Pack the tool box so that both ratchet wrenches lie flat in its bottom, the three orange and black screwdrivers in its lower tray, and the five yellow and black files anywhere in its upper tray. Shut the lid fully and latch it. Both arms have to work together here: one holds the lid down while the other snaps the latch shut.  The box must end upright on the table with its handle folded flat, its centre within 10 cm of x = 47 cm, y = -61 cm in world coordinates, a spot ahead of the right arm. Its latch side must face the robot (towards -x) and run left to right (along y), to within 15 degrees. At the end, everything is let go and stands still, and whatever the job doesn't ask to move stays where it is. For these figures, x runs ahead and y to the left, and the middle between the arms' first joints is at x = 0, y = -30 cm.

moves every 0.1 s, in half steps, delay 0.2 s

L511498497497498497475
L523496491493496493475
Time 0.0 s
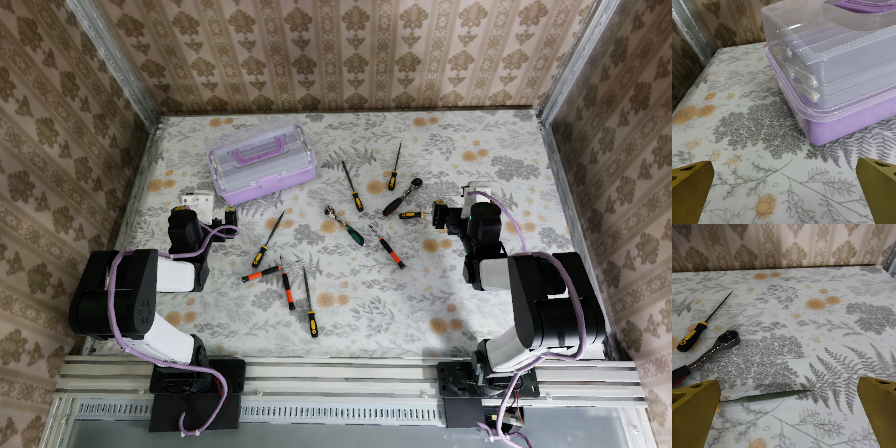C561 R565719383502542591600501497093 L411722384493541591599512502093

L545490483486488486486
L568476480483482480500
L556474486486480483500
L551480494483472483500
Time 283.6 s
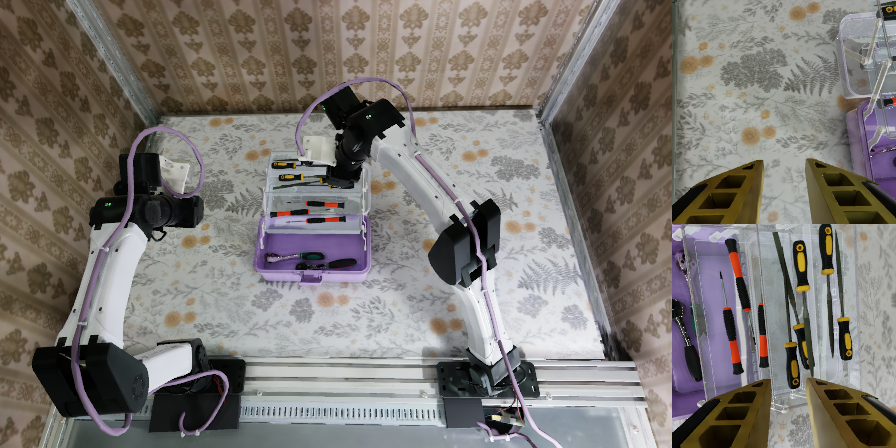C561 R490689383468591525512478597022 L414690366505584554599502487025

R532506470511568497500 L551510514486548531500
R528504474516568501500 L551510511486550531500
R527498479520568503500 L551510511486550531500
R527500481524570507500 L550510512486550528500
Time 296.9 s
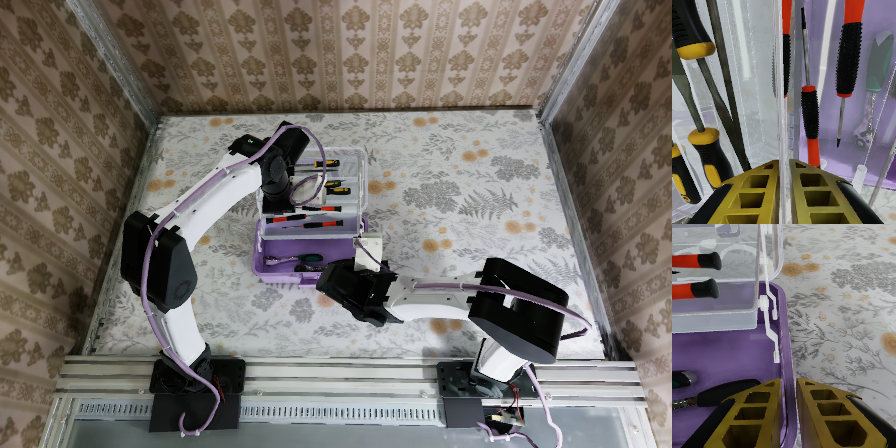C561 R508721349506557582600498494009 L461705375500597523500523403003

R501504496490502504492 L501498445496506501497
R501504496490502504492 L501502456497506500497
R503504494492502506492 L501504462499506501497
R501504493492502506492 L501504465499506501497
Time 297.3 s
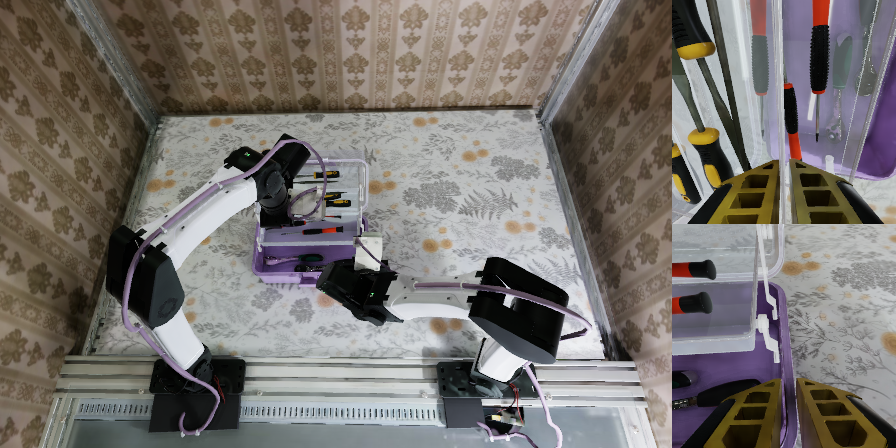C561 R508721350506558581600498494009 L461704367500597522500522403003

R501504493492502506492 L501506470499506501497
R503504494492502506492 L500508472499506501497
R503504494492502506492 L500508472499506501497
R503504494492502506492 L501508479499506501497
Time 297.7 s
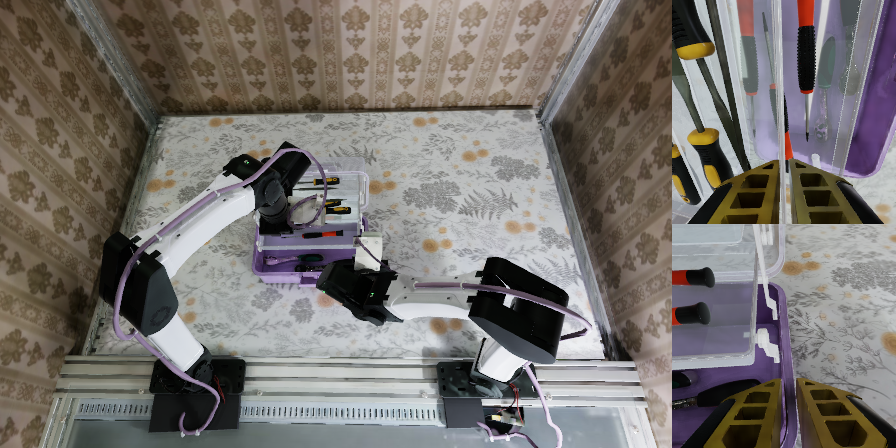C561 R508721350506558581600498494009 L461704362500598522500522402003

R503504494492502506492 L503506486499506501497
R501504493492502506492 L501504493501506501498
R501504493492502506492 L501504493501506501498
R501504493492502506492 L501504493501506501498
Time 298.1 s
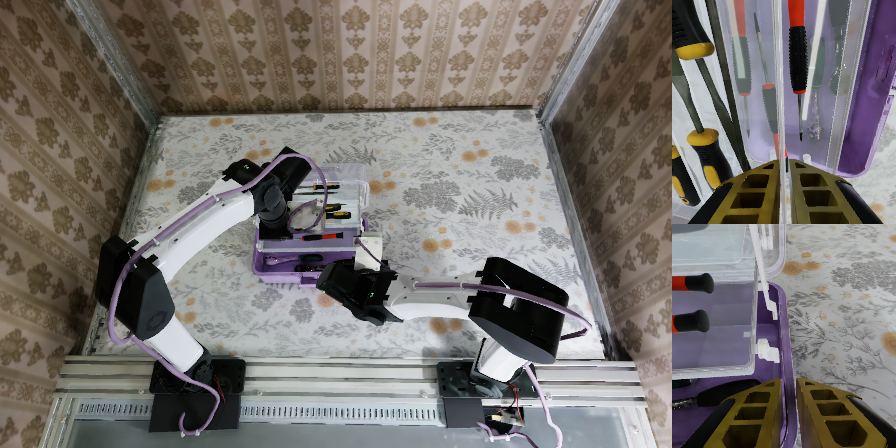C561 R508721350506558581600498494009 L461705360500598521500521402003

R503504494492502506492 L501504496501506501498
R503504494492502506492 L501502496501506501498
R501504493492502506492 L501502496501506501498
R501504493492502506492 L501502496501506501498
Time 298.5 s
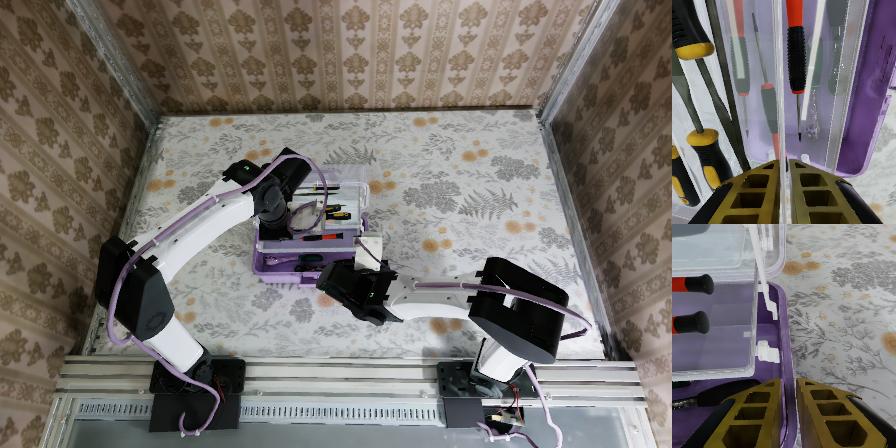C561 R508721350506558581600498494009 L461705360500598521500521402003

R501504493492502506518 L500502497501506501498
R503504494492502506518 L501502499501506501498
R503502494492502506515 L501502499501506501498
R499498496494502506500 L501502499501506501498
R497498494494502506500 L501502499501506501498
R499498496494502506500 L501502499501506501498
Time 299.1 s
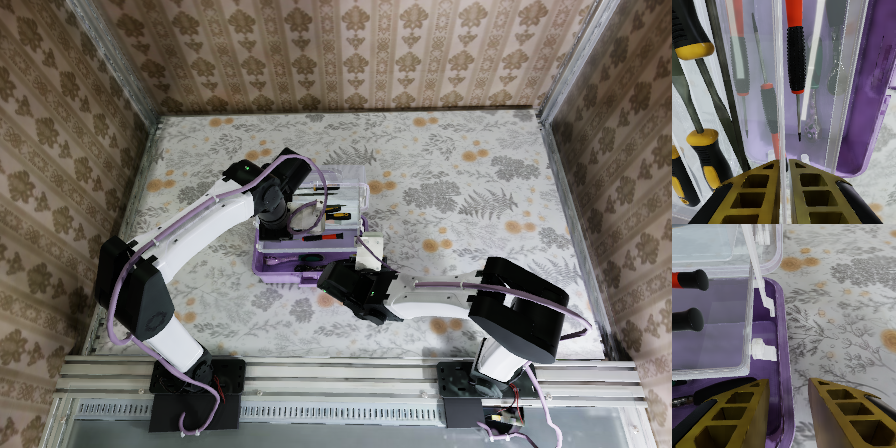C561 R508721349506560580600498494025 L461705359500598520500520402003

R499488490496502504500 L501502499501506501498
R500480486496502504500 L501502499501506501498
R503456475496502504500 L501502499501506501498
R507432465494500503500 L501502499501506501498
R518408470490500504500 L501502499501506501498
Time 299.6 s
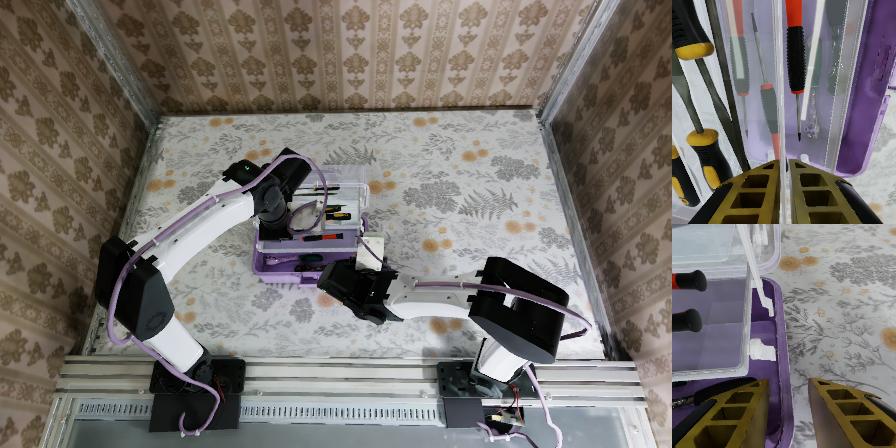C561 R509721349507560580600499493025 L461705359500598520500520402003

R531392483490502507500
R527408496494504509500
R537420514489504509500
R545430525484504507500
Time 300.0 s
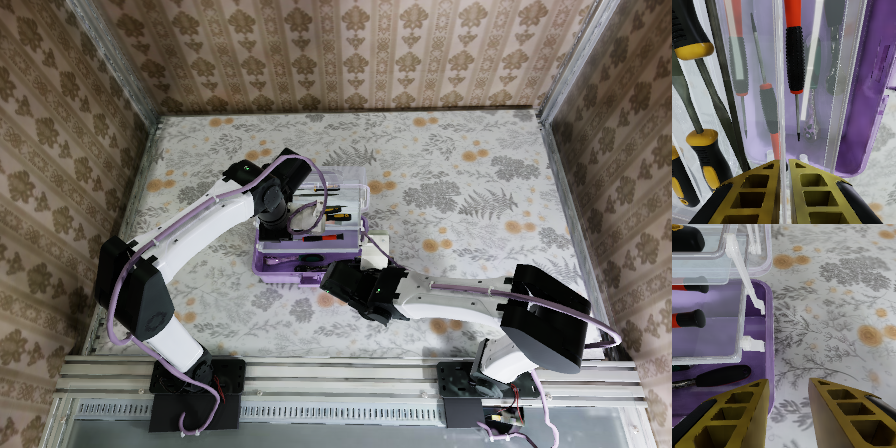C561 R512713345507565576600496494025 L461705359500598520499520402003

R551424536482502507500
R537412548480498511500 L501502499
R524412558479494513500 L501504496
R515418559480492511500 L500504494
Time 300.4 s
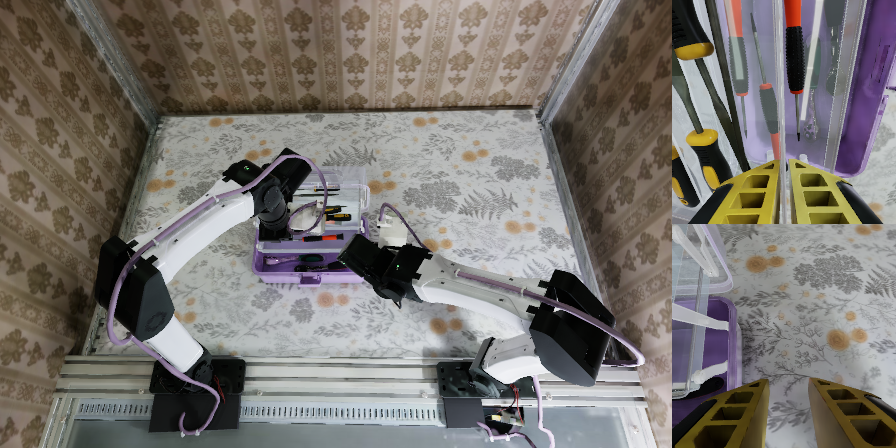C561 R522708350513572568599493489025 L461705359500598520499520402003

R503430562480490511500 L501506490
R490442564477490509500 L500506489
R485444572476490510500 L501506487
R483450551486492511500 L501504493
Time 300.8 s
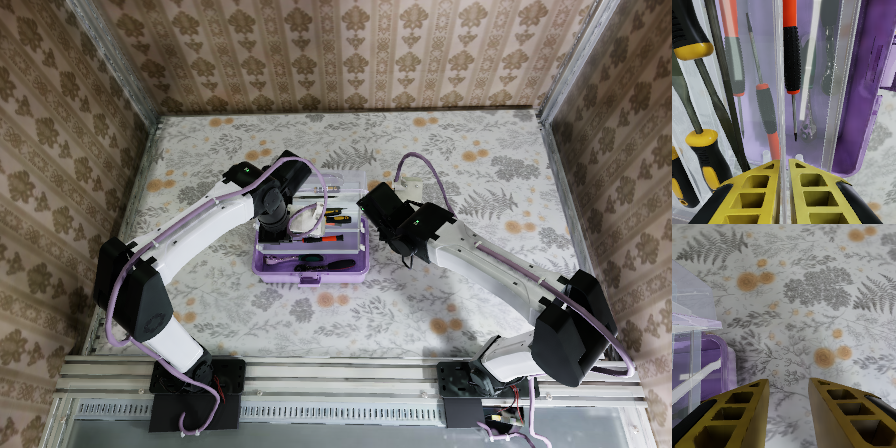C561 R527699361511580559599495488025 L461706358500598519498519402003

R479450550486492514500 L501502493507500501498
R472450551483492514500 L503500494510498499498
R466444565483494514500 L503496494510498499498
R451454558483496517500 L501496493510496499498
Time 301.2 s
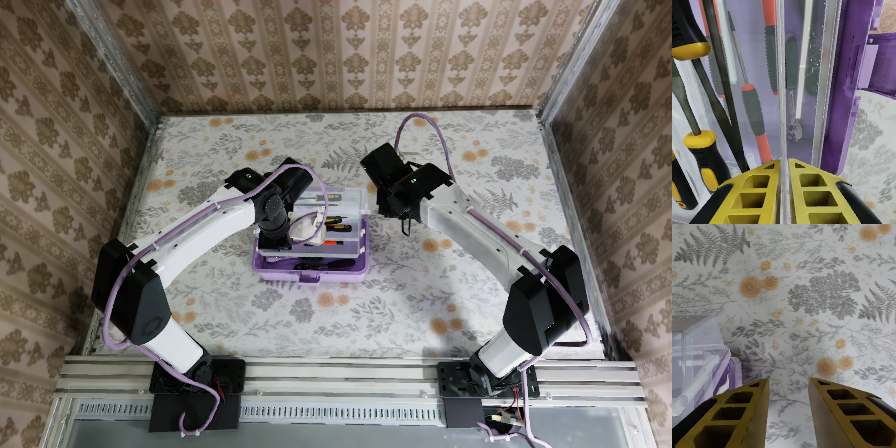C561 R526696371509587549599496490025 L461708354500599516496516401003

R435466537480496517500 L503492491510496499498
R428472527480496517500 L504492490511494497498
R428478510483498517500 L503490489510496499498
R436482496486502517500 L503492486508496497498
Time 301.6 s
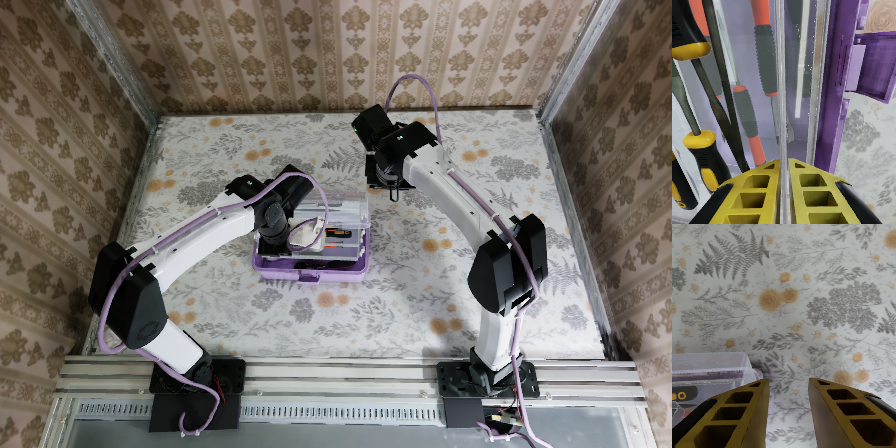C561 R519693383504591540600500491025 L461710352500599517495517402003

R439480485487502516500 L503494486506496497498
R441478486490502516500 L503494486504496499498
R446476489494502514500 L503496486
R459476490496504513500 L503496486
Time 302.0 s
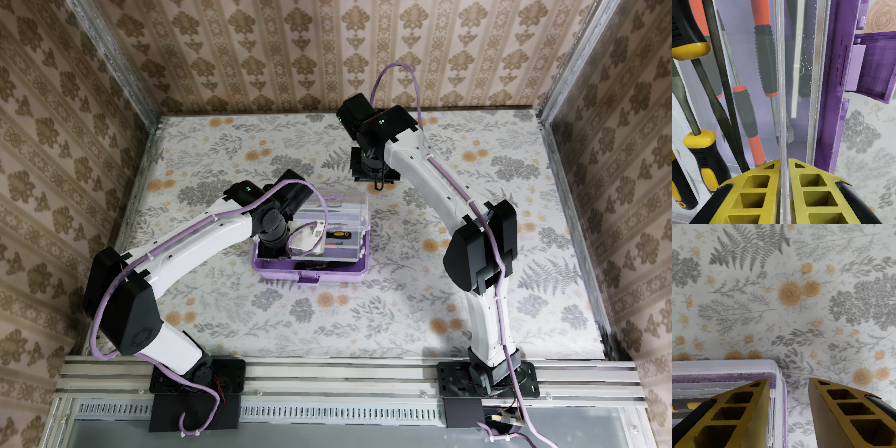C561 R511695385500595532600503492025 L461709352500598520495520402003

R465476487499504513500 L503496486
R466476489499504513500 L504498484
R465476487500504514500 L503498483
R462476490501504513500 L503498486
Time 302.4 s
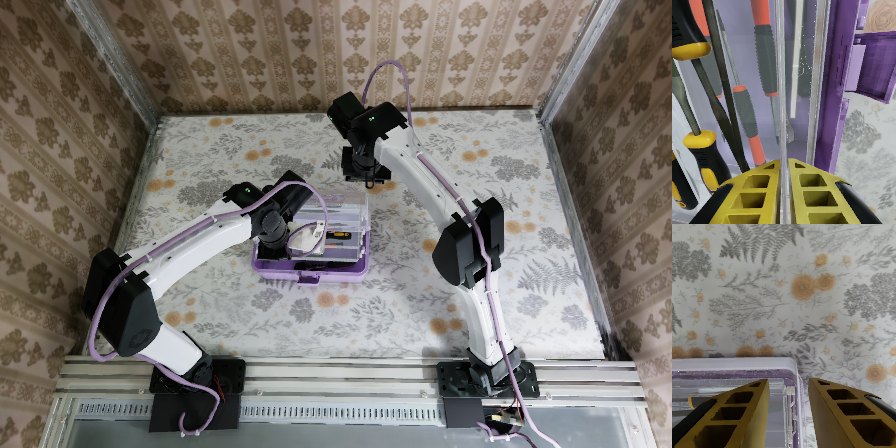C561 R507695385498596528600505492025 L461709351500598521495521402002

R462478488501502513500 L504498487
R466474492503502511500 L504498487
R472472495503502511500 L504498487
R477472497504504510500 L503498489
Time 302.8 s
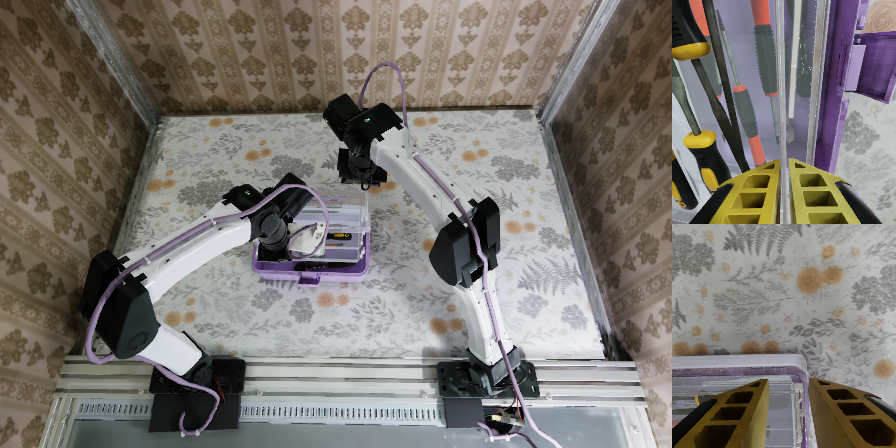C561 R505696384496596527599506491025 L461709351500598522496522403002

R479472496504504510500 L504498490
R482472496504502510500 L504498490
R479472496504502510500 L503498489
R480472497504502510500 L504498490
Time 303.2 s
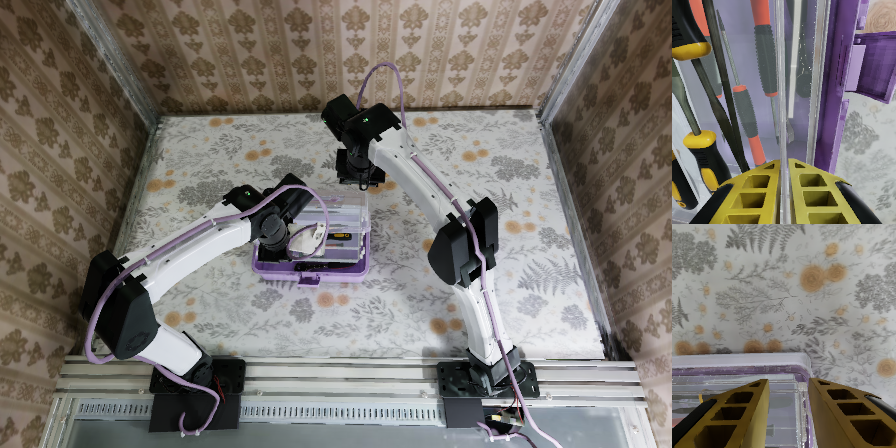C561 R504696384496596526599507491025 L461709350500598522496522403002

R480472497504502510500 L504498490
R480472497504502510500 L504498490
R480472497506502508500 L504498490
R480472497506502508500 L504498490
R480472497506502508500 L503498491
R480472497506502508500 L503498491
R480472497506502508500 L501498493
R483474497504502507500 L500498494
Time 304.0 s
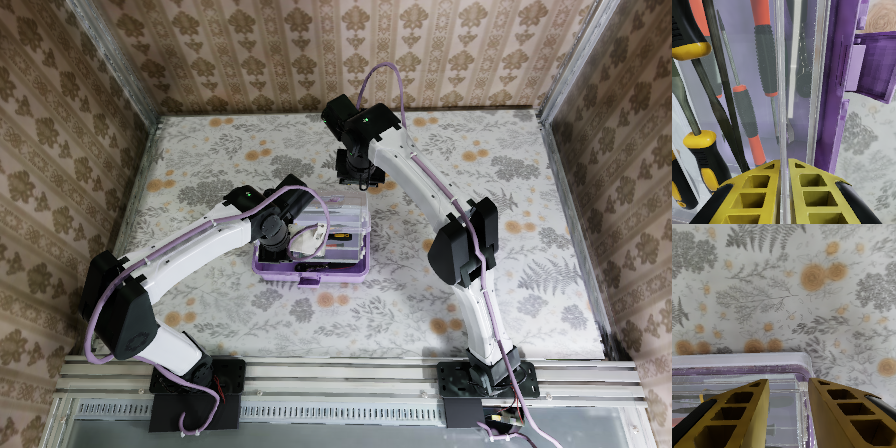C561 R504696383495596526599507491025 L461709350500597522496522403002

R489482497503502506500 L500498494
R496490499 L500498494
L500498494
L500498494
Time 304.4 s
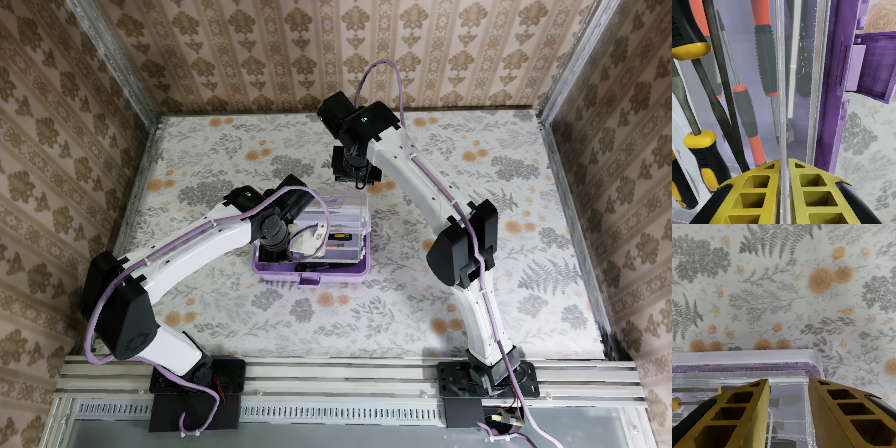C561 R501693383493596528599510491025 L461709350500597522496522403002

L500498494
L501498496
L501498496
L501498496
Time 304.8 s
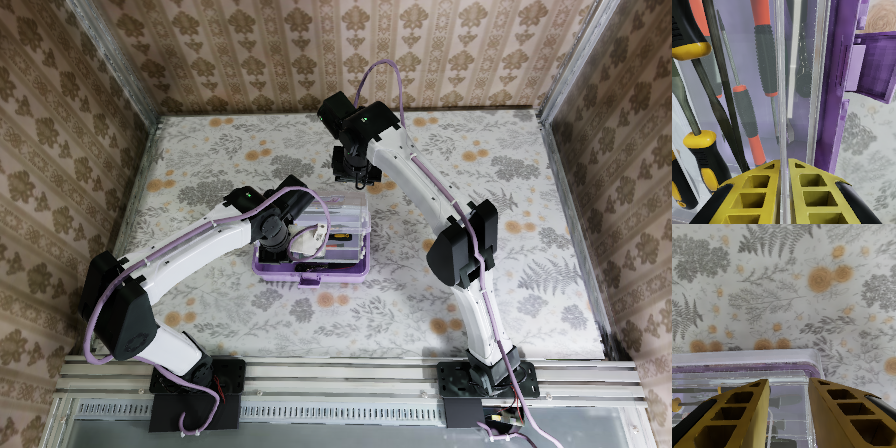C561 R501693383493596528599510490025 L461709350500597522497522403002

L500498497
L500498497
R501498501500500500540
R501498501500500500540 L500498500
R501500499500500500531 L501498504
R501504496499500499511 L500498508
R501506490496500499506 L500496514
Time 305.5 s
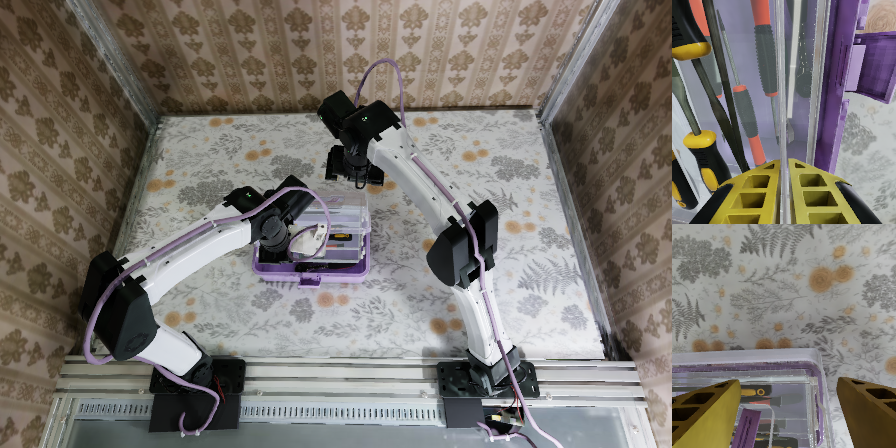C561 R501692383492596528599511490067 L461709350500597522497522403002

R501508484494500497500 L502496518
R500510480493500496500 L502496518
R498510476491500494500 L502496521
R498510479493500496500 L503496520
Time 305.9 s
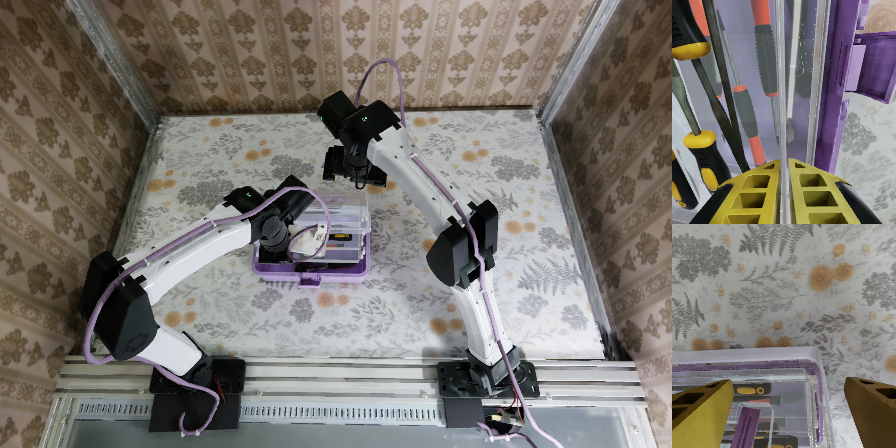C561 R501693382493596527599511490075 L461709350500597522497522403003

R501510484494500494500 L503496520
R503508491 L504496518
R504508493 L503496520
R503506497 L504496518
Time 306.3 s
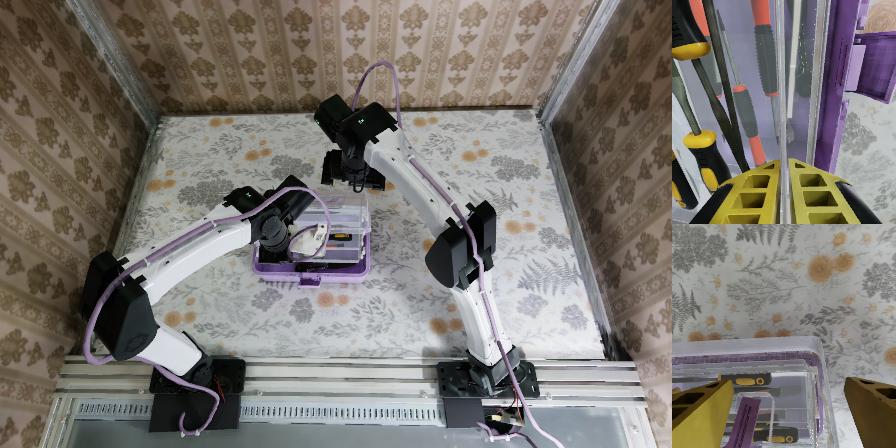C561 R501693380494597525599509490075 L461709350500597522497522403003

R503506497 L504496518
R503506497 L504496518
R501506499 L503496520
R501506499 L503496520
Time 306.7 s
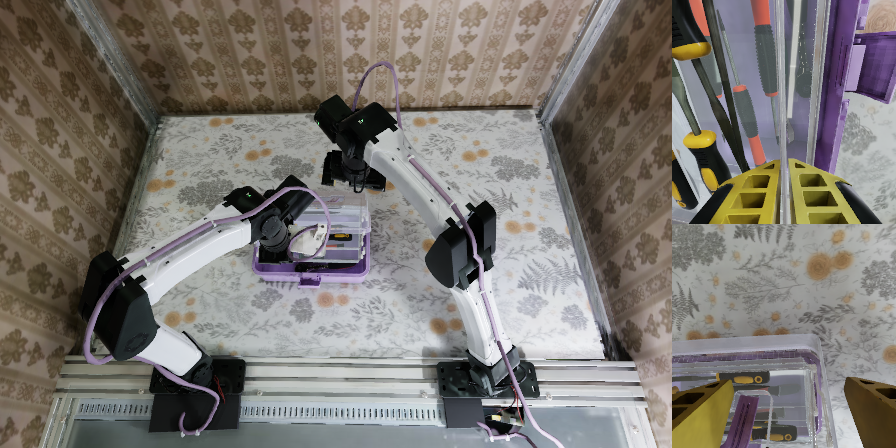C561 R501693379494597524599509489075 L461709350500597522497522403003

R501506499 L503496517
R501506499 L504496516
R501506499 L504496516
R501506499 L504496516
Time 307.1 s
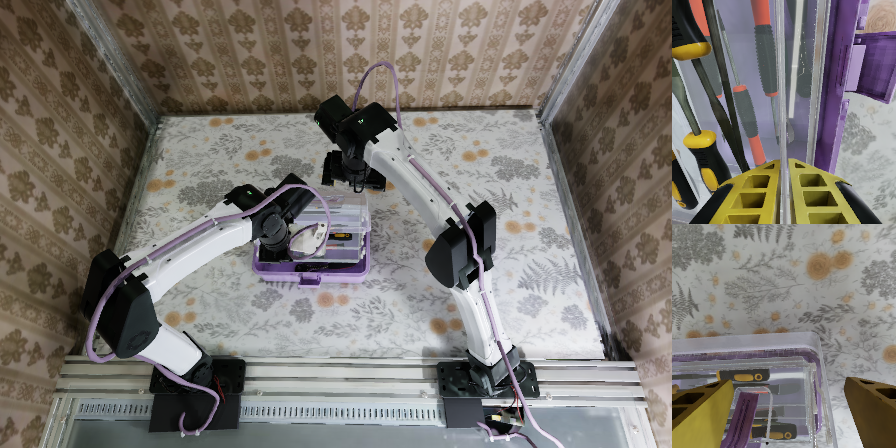C561 R501693379494597524599509489075 L461709350500598521497521402002

R501506499 L504494516
R501506499 L504496516
R501506499 L503496514
R501506499 L503494514
R501506499 L504494513
R501506499 L503496514
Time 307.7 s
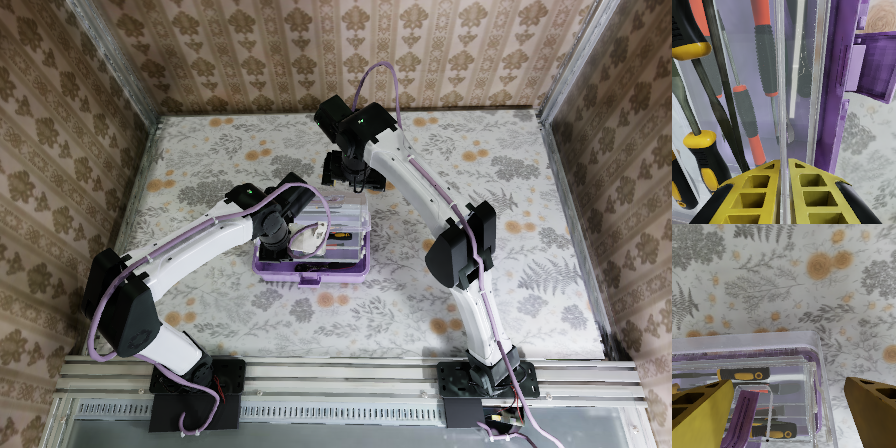C561 R501693379494597524599508490075 L461709350500598521497520402002

R501506499 L504496513
R501506499 L504494513
R501506499 L503496514
R503506500 L503494514
R503506500 L504496513
R503506500 L504496513
R503506500 L503496514
R503506500 L503494514
R504508496 L503494514
R504510490 L504496513
R504518479 L503496514
R504514473 L503496514
R503496480507502504500 L503496514
R501482479510500507500 L504494516
R498484476507498504500 L504494516
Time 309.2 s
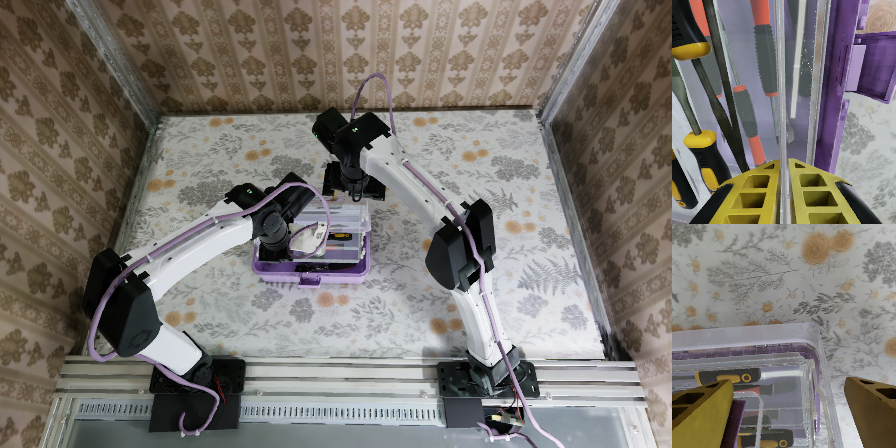C561 R501699376498598520599505488075 L461710350500598520497520402003

R500488472506496503500 L504494516
R500490469503494503500 L503494514
R498490467501494504500 L502494516506498500498
R498492465500494503500 L503494514506498500498
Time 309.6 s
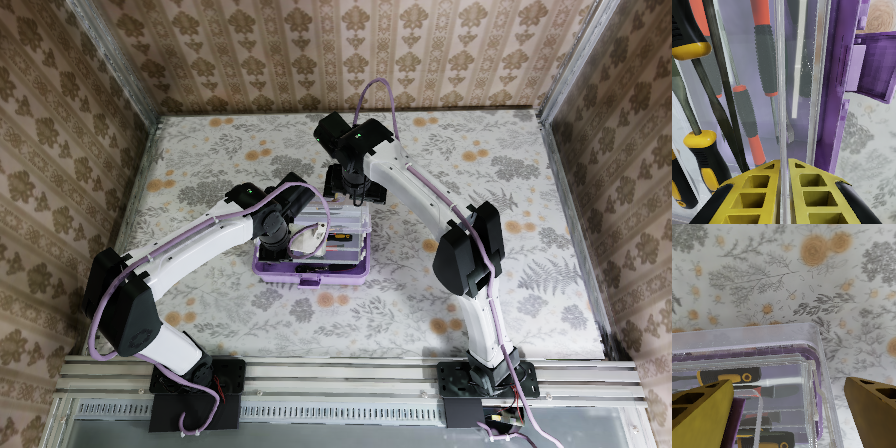C561 R502700376497597524599506486075 L461710350500598519496519402003

R498494462499494501500 L502494516507496499498
R498494462497492500500 L502494516507496499498
R500492463494492500500 L502494516507496499498
R498492465494492500500 L502494516507496499498
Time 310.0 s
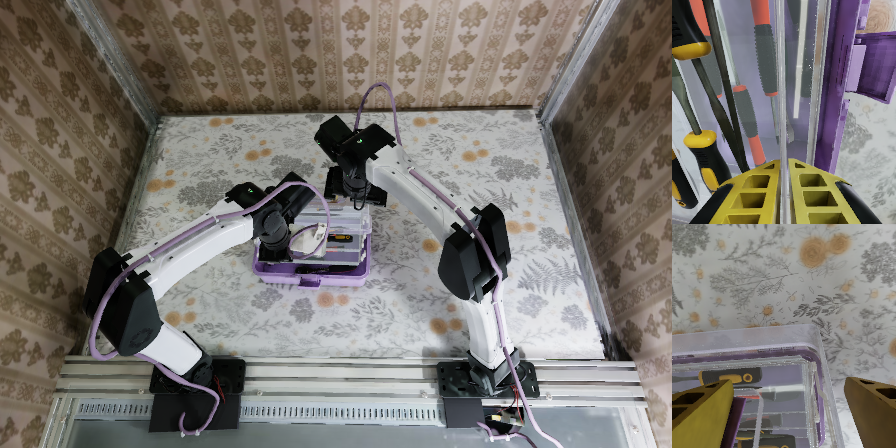C561 R502700375497596527599508486075 L461710350500598518495518402002

R500494463494492500500 L502494516507496499498
R500494463494492500500 L502494516507496499498
R498492465494492500500 L502494516507496499498
R500494463492492500500 L502494516507498499498
R500492466492492500500 L502494516507498499498
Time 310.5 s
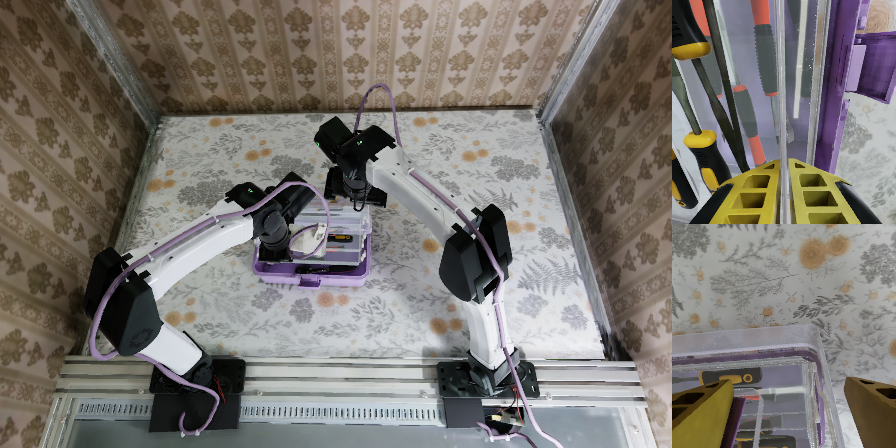C561 R502700375497596527599508485075 L461710350500598518495518402002

R498492465492492500500 L503494514507498499498
R498492465492492500500 L503494514507498499498
R498492465492492500500 L502494516507498499498
R498492465493492501500 L502494516507498499498
R498492465492492500500 L502494516507498499498
R500492466492492500500 L503494514507498499498
R500494466492492500500 L503494514507498499498
R500494466494492500500 L503494514507498499498
R500494466492492500500 L502494516507498499498
R500494466492492500500 L502494516507498499498
R500494466492492500500 L503494514507498499498
R500494466492492500500 L503494514507498499498
R500494466492492500500 L503494514507498499498
R500492466492492500500 L503494514507498499498
R500494466492492500500 L503494514507498499498
R500494466492492500500 L503494514507498499498
R501496467493492499500 L503494514507498499498
R503498469493492499500 L503494514506498500498
R503500472493492499500 L503494514506498500498
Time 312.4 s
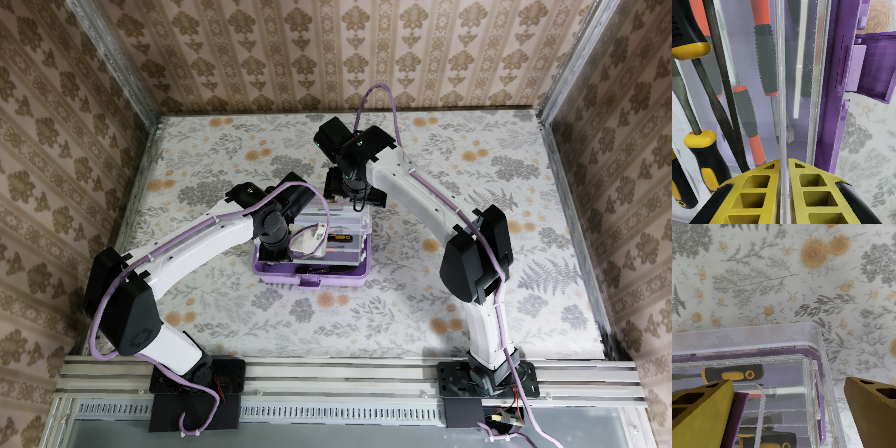C561 R502699374496596528599508486075 L461710350500598518495518402002

R504502473493494499460 L503494514507498499498
R504502473491494497460 L501496513507498499498
R503504475490494499472 L503494511507498499498
R494502475490492504485 L504494513507498499498
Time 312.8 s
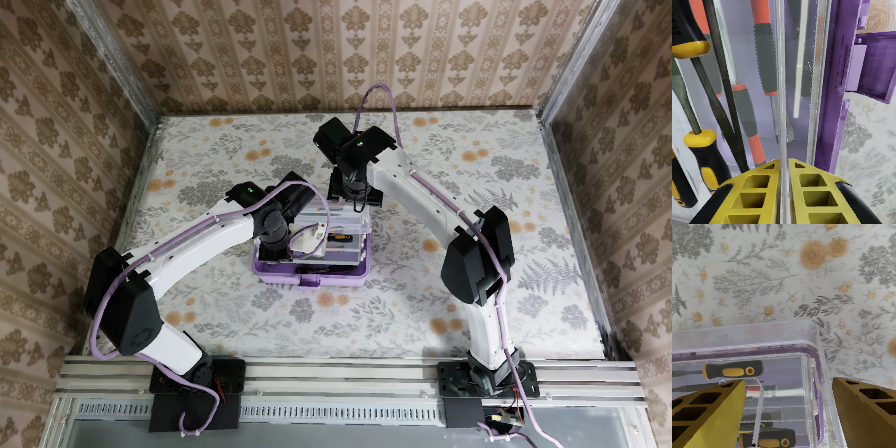C561 R502698374497596529599507486052 L461710350499598518495518402003

R493502473490492504485 L504494513507498499498
R493502473490494504485 L504494513507498499498
R493502473490494504490 L504494513507498499498
R494502475490492504490 L504494513507498499498
R494502475490492504490 L504494513507498499498
R493502473490494504490 L504494513507498499498
R493502473490494504490 L504494513507498499498
R494502475490492504490 L504496513507498499498
R494502475490494504490 L504494513507498499498
R493502473490492504490 L504494513507498499498
R493502473490492504490 L506494511506498497514
R493502473490494504490 L504494513506498497510
R494502475490492504490 L506496511506500497508
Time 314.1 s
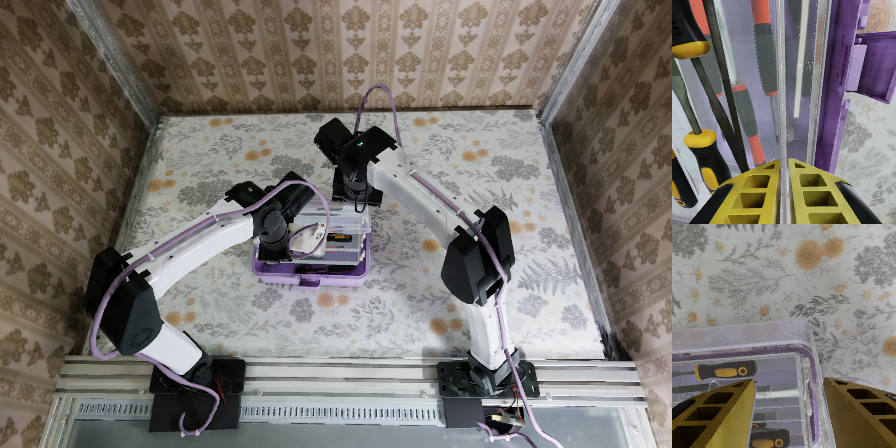C561 R503699374498596528599506486045 L461710350499598518496518402003

R490500473490488504490 L507496504
R489502472490486504490 L508498500
R489502472490486504490 L508498500
R489500472490486504490 L508488497
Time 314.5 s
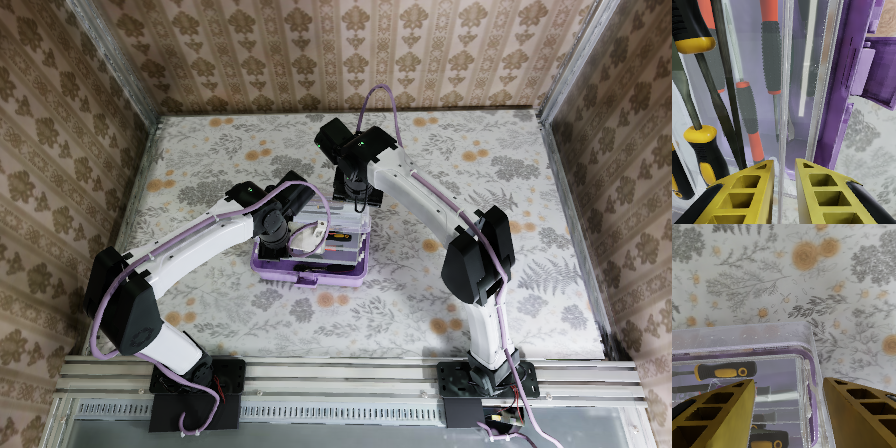C561 R503699374499596529598506483045 L460709351498598521496521402012

R489502472490486504490 L508480494
R489502472490486504490 L508458489499500493500
R489502472490486504490 L508436483499500493500
R490502473492486503490 L506424475501494487500
R493506476492486500490 L504422470506488480500
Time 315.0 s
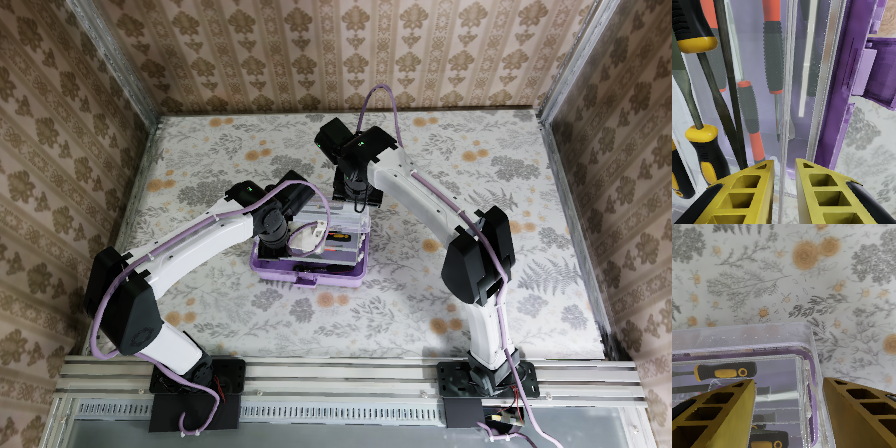C561 R503698374498596529598507483045 L460708351497598521496521402012

R496512479491486497490 L498430467511476469500
R497514480491486494490 L493430462515468459500
R500516477499486493490 L487434456520462452500
R511522477506488486490 L484442453519460449500
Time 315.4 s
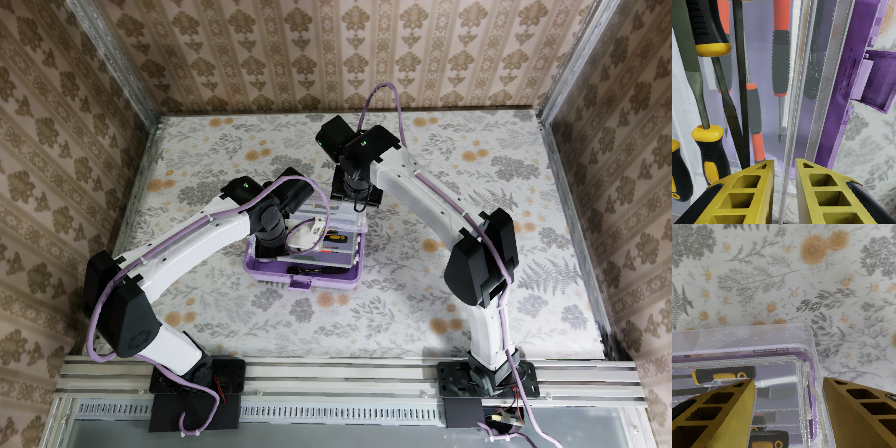C561 R501696373492596527598513483045 L459704349496598521502521402012

R518526467518490484490 L486458458517458449500
R514508457531492488490 L481496451504462456500
R518512459535498493490 L470534431486468466500
R517516469538504496490 L467546420479472470500
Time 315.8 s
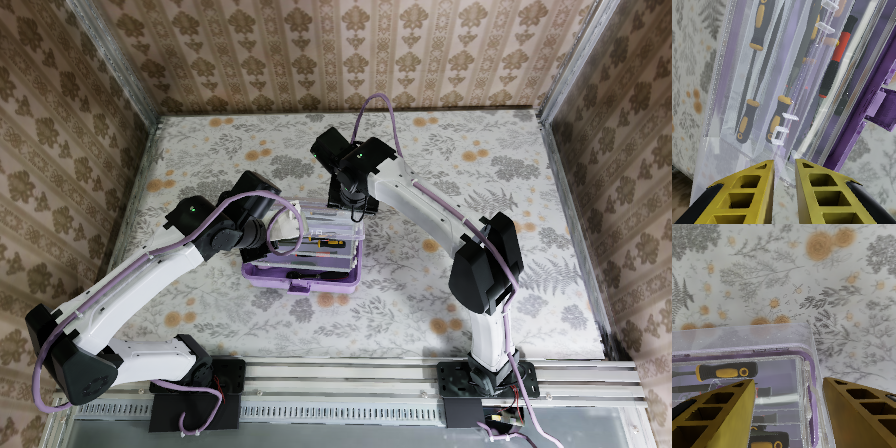C561 R500698369494594533599511487045 L457688349516587546531539414012

R513520482542508500490 L467540417479474468500
R510522487542512503490 L467540417480474466500
R510524493540512503490 L467542417480476466500
R510524496537514505490 L468548418480478466500
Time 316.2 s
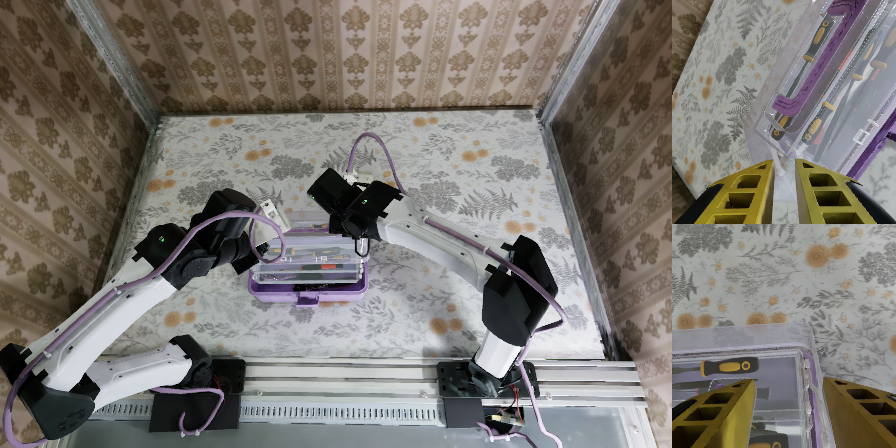C561 R500700360495586551600508495045 L452685345524579556555536425012

R511524500531514505490 L468554427481480468500
R511524503528516508490 L467560434481480468500
R510524504526514508490 L466568446483484466500
R511526503524514507490 L466572455483486466500
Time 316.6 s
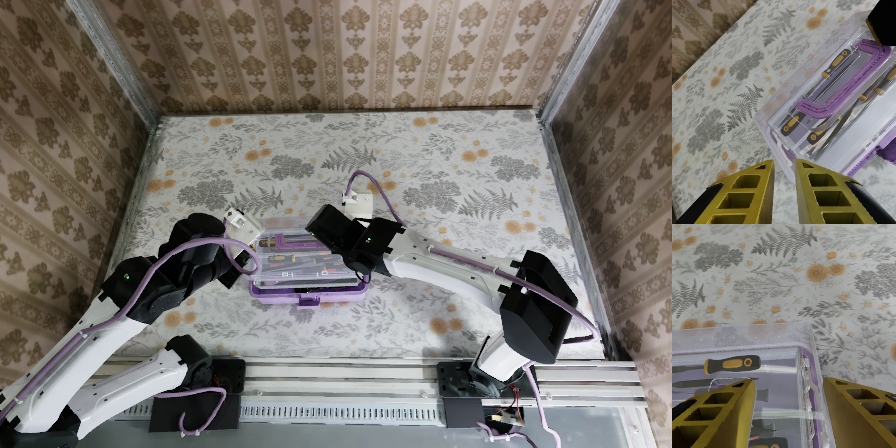C561 R500701355495575566600508498045 L446682339530568566575526439012

R511528506521514507490 L469576461483488466500
R511528506521514507490 L483574461483498463500
R510528507518514507490 L503574460480508469500
R510528507518512507490 L517574460479516476500
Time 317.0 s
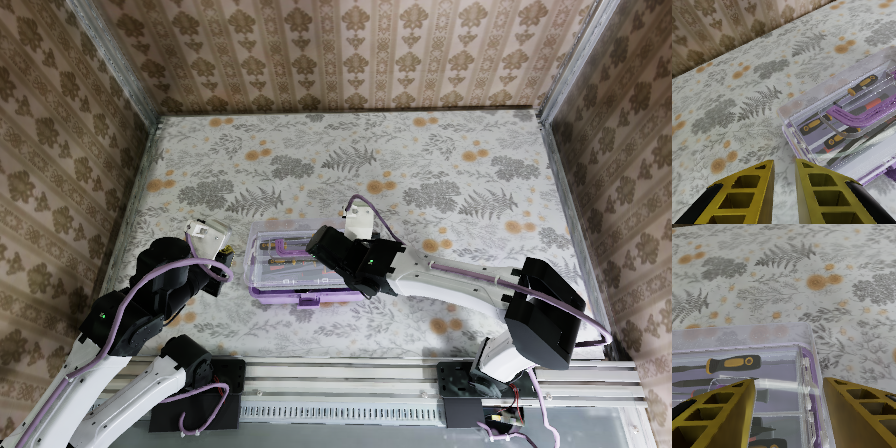C561 R500703353495567575600508499045 L436682338528555578590514458012

R511528508517512508490 L535568459476526485500
R513528510517510508490 L539568460474530492500
R524524518513510507490 L538568462473528496500
R536522527510510507490 L535570462473528496500
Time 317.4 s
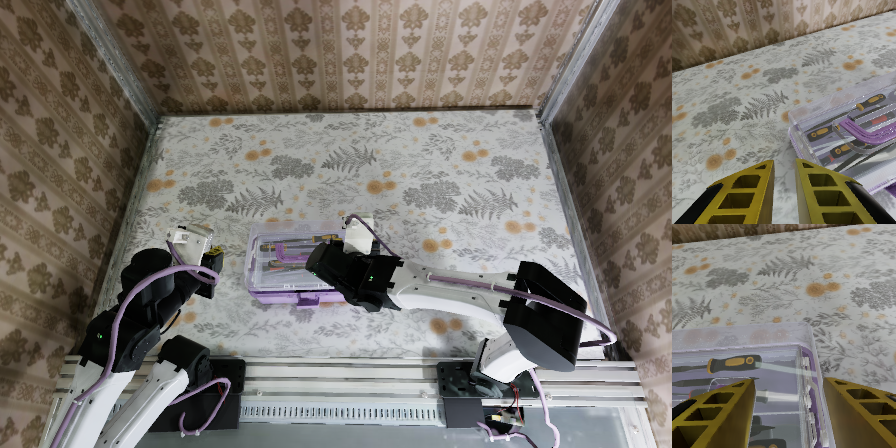C561 R500704350496559581600508499045 L432683338528549582593505465012

R548518536507512507490 L535570462472528497500
R561516543504512507490 L534572460472528497500
R575514552504514507490 L534572460473528499500
R580512553504514507490 L534572460473528499500
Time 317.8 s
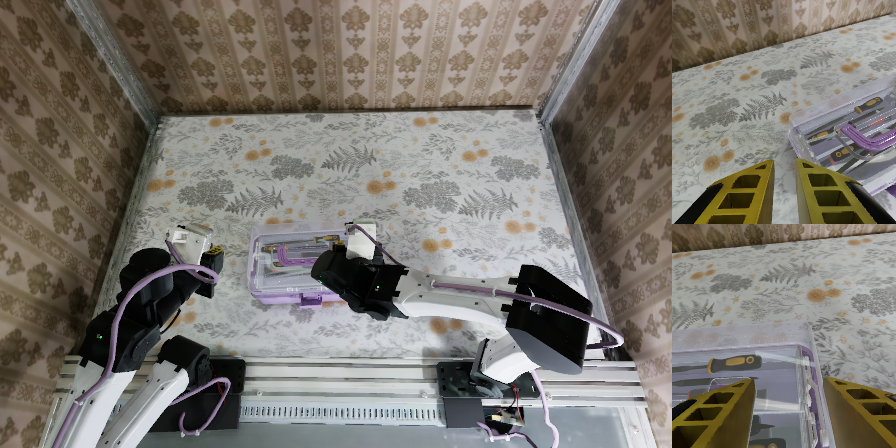C561 R502706351494554584600508502045 L432683338529549582593504464012

R577508550504514507490 L534572460473528499500
R571504548504512507490 L534572460473528499500
R570500546504510507490 L534572460473526499500
R572498546504510507490 L532572462473526499500
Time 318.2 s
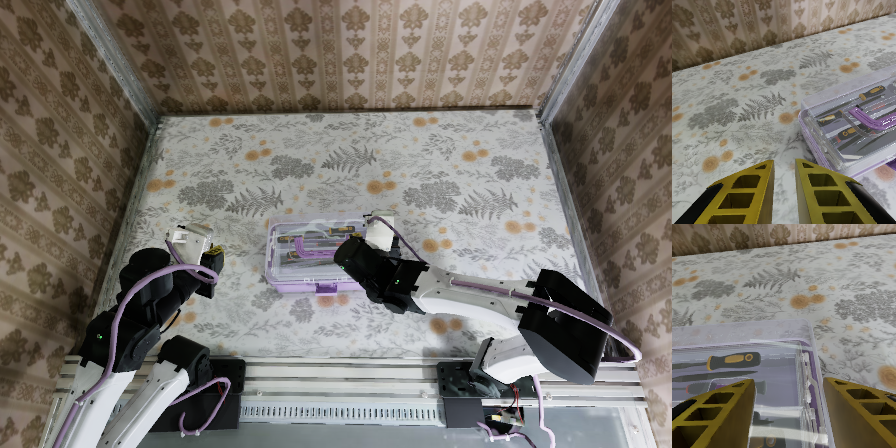C561 R511707356495554584600508500045 L432683338530549582593504464012

R575496546507512507490 L532572462473526499500
R574492545507512507490 L531572463475526500500
R574490545509512506490 L532572462475526500500
R574488545509512506490 L532572462473526502500
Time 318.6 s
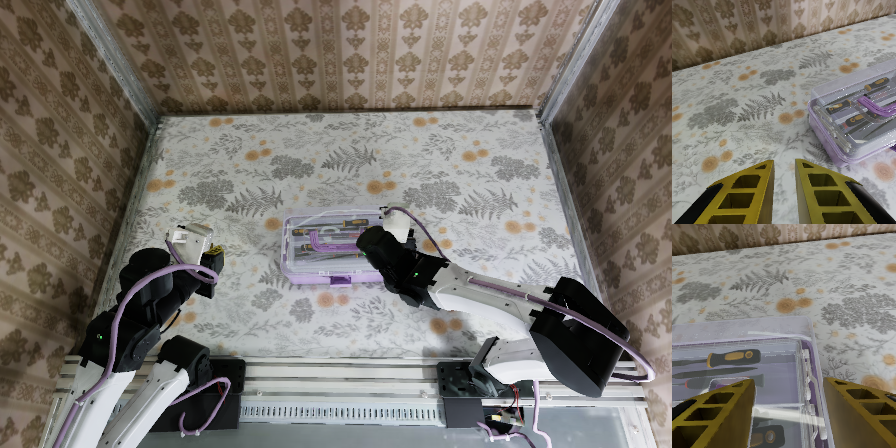C561 R519708360495555583600509500045 L433683338530549582593503464012

R575486546510512507490 L544574462475526500500
R575484546510512507490 L555574464475526500500
R574482545511512506490 L579582468476526502500
R572482543513512507490 L590586477476520504500
